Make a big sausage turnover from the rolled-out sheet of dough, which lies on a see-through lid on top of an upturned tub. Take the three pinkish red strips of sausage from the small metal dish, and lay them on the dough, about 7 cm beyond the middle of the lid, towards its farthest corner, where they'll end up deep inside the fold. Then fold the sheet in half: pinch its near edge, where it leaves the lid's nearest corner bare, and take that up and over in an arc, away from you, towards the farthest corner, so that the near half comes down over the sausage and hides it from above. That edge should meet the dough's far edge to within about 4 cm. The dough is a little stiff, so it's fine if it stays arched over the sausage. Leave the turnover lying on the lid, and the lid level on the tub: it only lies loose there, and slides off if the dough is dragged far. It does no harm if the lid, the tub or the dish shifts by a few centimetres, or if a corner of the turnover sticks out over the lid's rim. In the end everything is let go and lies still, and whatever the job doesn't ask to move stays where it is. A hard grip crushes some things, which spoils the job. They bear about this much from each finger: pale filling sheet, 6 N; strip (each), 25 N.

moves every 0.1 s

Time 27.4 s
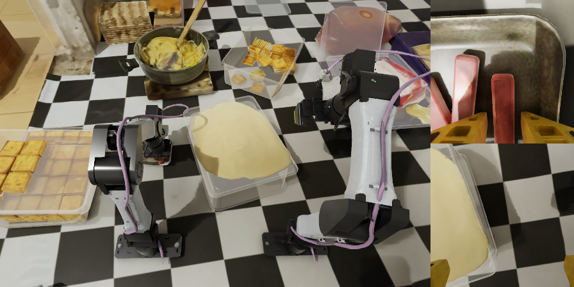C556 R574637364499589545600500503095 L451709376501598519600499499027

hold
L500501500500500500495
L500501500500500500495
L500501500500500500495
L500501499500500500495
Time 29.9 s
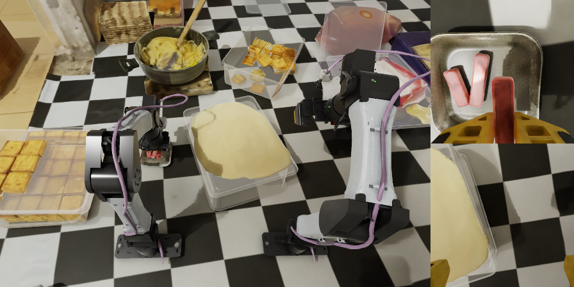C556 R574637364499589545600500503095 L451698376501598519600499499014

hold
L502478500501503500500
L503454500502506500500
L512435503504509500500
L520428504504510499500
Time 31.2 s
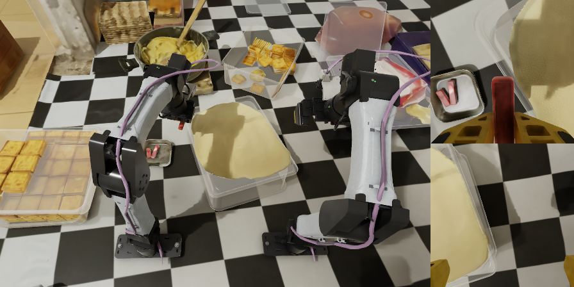C556 R574637364499589545600500503095 L478662383509596527597498476014

L539503511499502501500
L531505509
L531507510500501502500
L532509511500501502500
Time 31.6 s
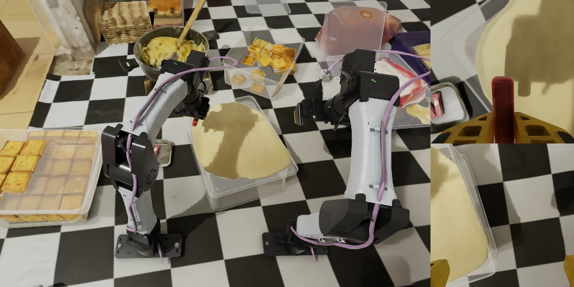C556 R574637364499589545600500503095 L489661386511595528596497471014

L540509513500502502500
L533510511
L533513510500502502500
L533514511500502503500
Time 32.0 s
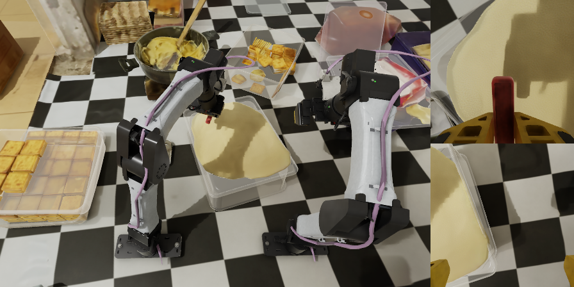C556 R574637364499589545600500503095 L501661388513595529594497466014

L540514514501503502500
L532514512
L533518509499502503500
L534519510499502503500
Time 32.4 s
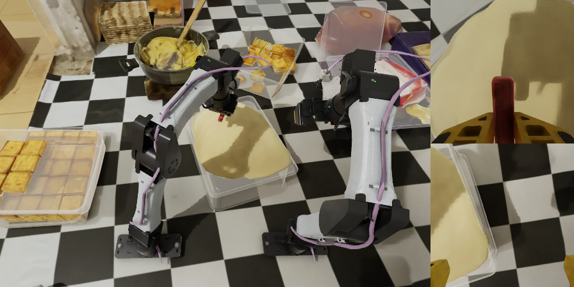C556 R574637364499589545600500503095 L512662392515594530592498462014

L540520514500503503500
L532521509499502503500
L526526506498502503500
L519528505498501503500
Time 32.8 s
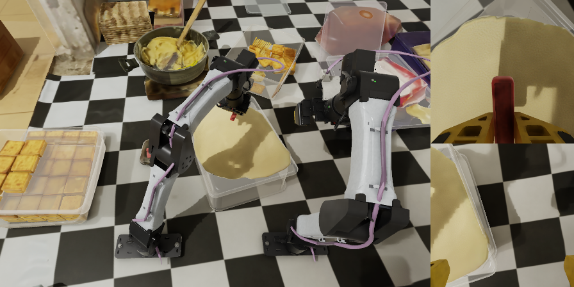C556 R574637364499589545600500503095 L522665394516594529590498457014

L519527507499501503500
L519527508
L519525507500501502500
L516522507
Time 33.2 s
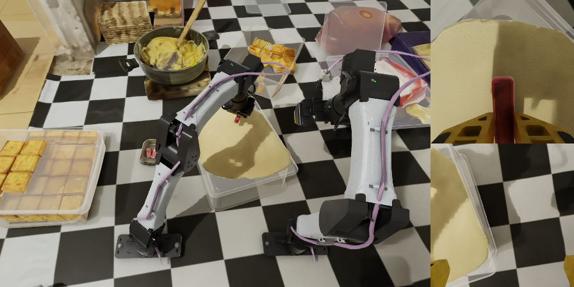C556 R574637364499589545600500503095 L526670395516595528590498456014

L514520507500501501500
L512518508
L510519507
L508521505
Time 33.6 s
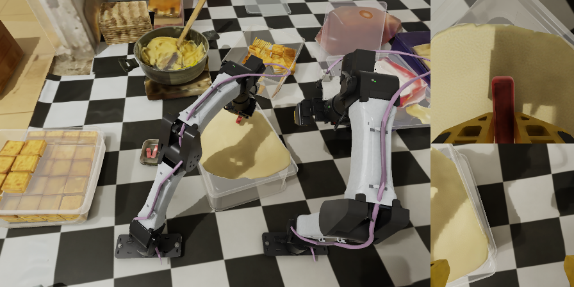C556 R574637364499589545600500503095 L527671396516595528589498455014

L508523504
L507524503
L506521502500500502514
L506516503500500502508
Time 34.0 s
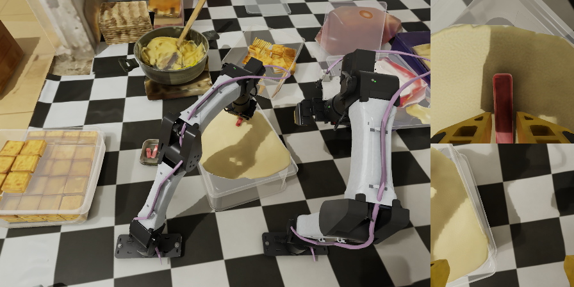C556 R574637364499589545600500503095 L528673396516595528589498455022

L505515502
L505514502
L504514502
L504514502
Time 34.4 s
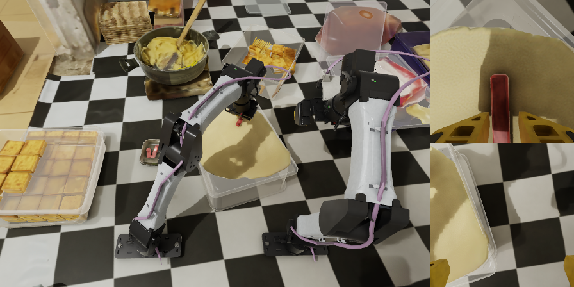C556 R574637364499589545600500503095 L529674397516594529589499455023

L502513502
L500510501
L499506501
L499506500
L499506500
L499506500
L499506500
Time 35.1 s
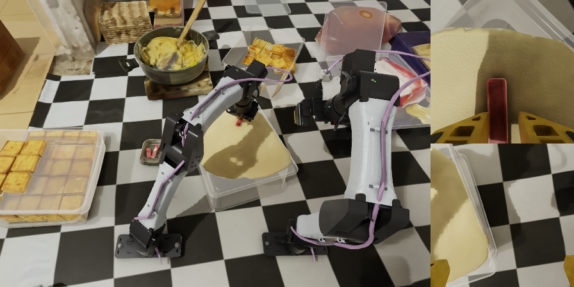C556 R574637364499589545600500503095 L529675397515595529589499455023

L499506500
L499505500
L499505500
L499505500
L499505500
L499505500
L500505500
L500505500
L500505500
L500505500
L500505500
L500494500
L500483500
L482470498499498500506
L463458493500497500506
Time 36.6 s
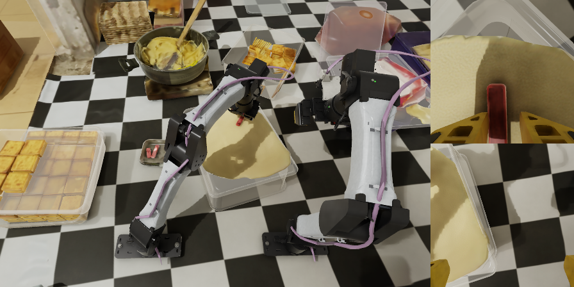C556 R574637364499589545600500503095 L529676398513595527590500455026

L449457487500497499500
L442452489502496498500
L445447490505497495500
L467450495508500494500
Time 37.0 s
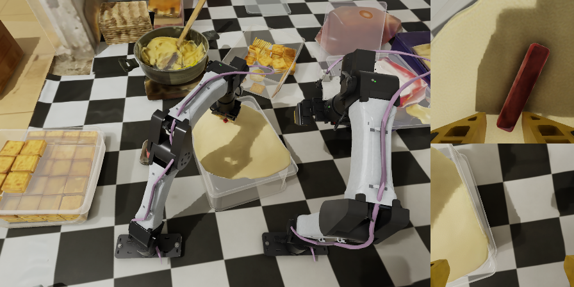C556 R574637364499589545600500503095 L511674395507597522593502463028

L471458494507501494500
L469465494506502494500
L461468491504501495500
L469464494506501494500
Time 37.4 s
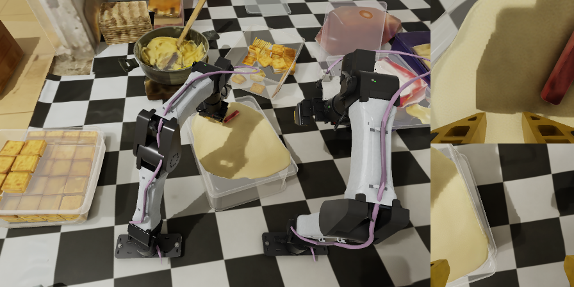C556 R574637364499589545600500503095 L502674393506598520593502464028

L469462497507501494500
L469466495507501494500
L462470492506501495500
L471469493506501495500
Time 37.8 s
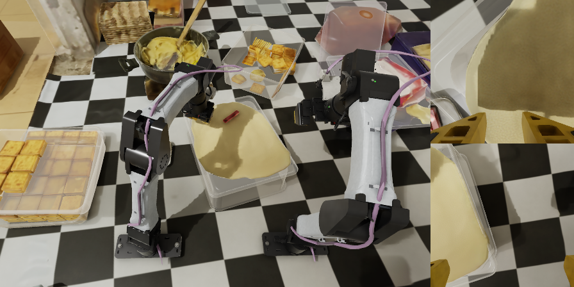C556 R574637364499589545600500503095 L488674392505598519595501468028

L470470495507501495500
L470472495507502495500
L464476492506501495500
L472473494507502495500
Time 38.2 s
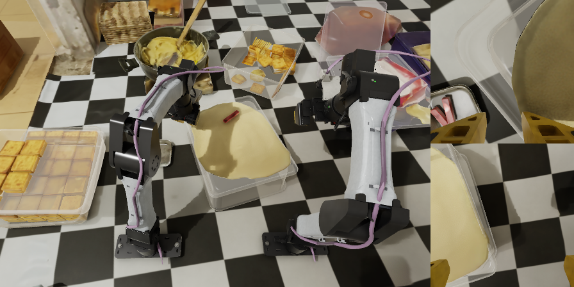C556 R574637364499589545600500503095 L476676390505598517596501471028

L472475496507502496500
L473479495507502496500
L467483494506502496500
L475480495507502496500
